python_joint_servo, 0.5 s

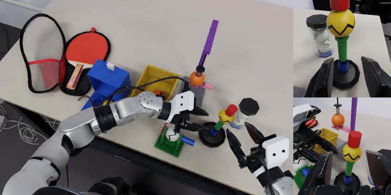R joints -16 -75 15 -2 69 10 32, 340 -168 177, 70 70 -17, 71 -71 -1, 44. L joints -59 22 -51 31 -49 16 -31, 360 -93 109, 30 -91 -28, -95 -32 1, 36. Camera 74 -59 687, 43 21 -88, 44 -90 0
right.servo_j([-0.272, -1.309, 0.269, -0.038, 1.199, 0.178, 0.554])
right.gripper.move(0.044)
left.servo_j([-1.028, 0.376, -0.888, 0.533, -0.852, 0.286, -0.538])
left.gripper.move(0.036)

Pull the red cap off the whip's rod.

right.servo_j([-0.415, -1.234, 0.342, 0.050, 1.148, 0.224, 0.562])
left.servo_j([-1.064, 0.297, -0.890, 0.617, -0.843, 0.291, -0.485])
